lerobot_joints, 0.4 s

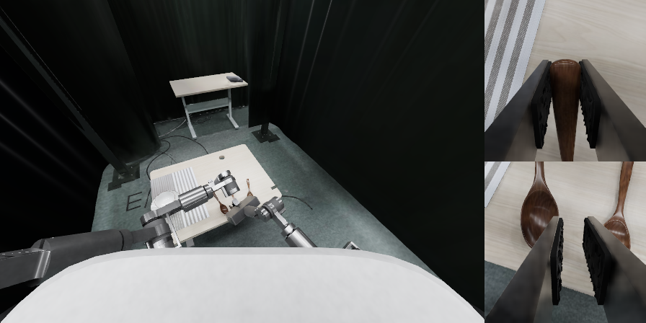R joints 122 -97 -129 -67 17 54 -4, 487 56 85, 50 44 -74, 66 -75 0, 13. L joints -119 -107 146 -54 12 91 -97, 586 187 91, 31 35 -89, 66 -75 -6, 17. Torso joints 257. Base. Camera 61 1 903, 69 0 -72, 0 -100 0
{"right_j1.pos": 122.1, "right_j2.pos": -97.2, "right_j3.pos": -128.8, "right_j4.pos": -66.6, "right_j5.pos": 16.9, "right_j6.pos": 54.1, "right_j7.pos": -3.8, "right_grip.pos": 14, "left_j1.pos": -118.6, "left_j2.pos": -107.5, "left_j3.pos": 146.0, "left_j4.pos": -53.7, "left_j5.pos": 12.4, "left_j6.pos": 90.8, "left_j7.pos": -96.8, "left_grip.pos": 18, "t1.pos": 257.0, "forward.pos": 0.0, "left.pos": 0.0, "turn_left.pos": 0.0}

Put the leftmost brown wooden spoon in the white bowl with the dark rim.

{"right_j1.pos": 122.1, "right_j2.pos": -90.9, "right_j3.pos": -127.9, "right_j4.pos": -74.4, "right_j5.pos": 22.1, "right_j6.pos": 59.0, "right_j7.pos": -4.9, "right_grip.pos": 13, "left_j1.pos": -117.4, "left_j2.pos": -97.2, "left_j3.pos": 146.1, "left_j4.pos": -79.4, "left_j5.pos": 10.8, "left_j6.pos": 104.6, "left_j7.pos": -90.9, "left_grip.pos": 12, "t1.pos": 257.0, "forward.pos": 0.0, "left.pos": -0.1, "turn_left.pos": -0.2}
